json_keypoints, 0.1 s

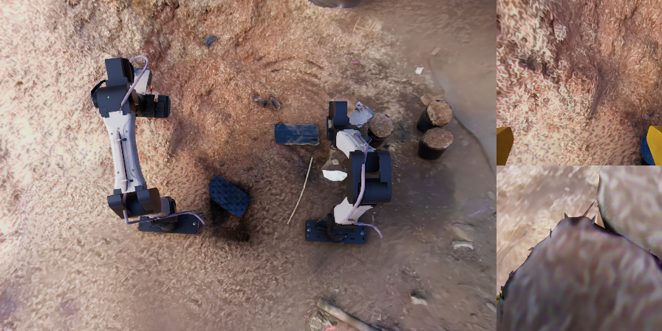R 359 -341 81, 48 -53 -70, -73 -68 1, 94. L 274 325 308, 46 -2 -89, -1 -100 1, 94. Camera -260 -5 1227, 37 2 -93, 6 -100 0
{"right": {"points": [300.9, -278.2, 165.1, 400.2, -302.6, 80.4, 317.1, -379.9, 81.3]}, "left": {"points": [219.0, 326.6, 414.5, 273.3, 267.8, 308.5, 274.8, 381.8, 307.3]}}

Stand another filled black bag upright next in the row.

{"right": {"points": [298.9, -282.4, 158.9, 396.6, -302.9, 71.4, 315.3, -382.3, 73.1]}, "left": {"points": [218.8, 326.6, 414.5, 273.4, 267.8, 308.6, 274.7, 381.8, 307.3]}}
